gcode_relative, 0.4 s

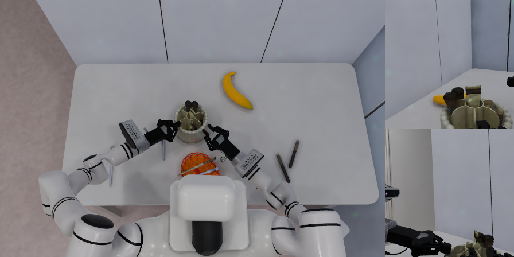R 374 -35 159, 75 67 -1, 67 -75 1, 20. L 411 67 126, 53 -81 -25, -84 -55 0, 0. Camera -35 30 1269, 35 -1 -94, -3 -100 0

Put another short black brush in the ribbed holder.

T1 G91 G1 X-17.0 Y-88.9 Z-17.5 A-6.1 B23.2 C-12.1 S20.0
T2 G91 G1 X-0.1 Y0.7 Z0.3 A-0.4 B-0.2 C-0.1 S0.0
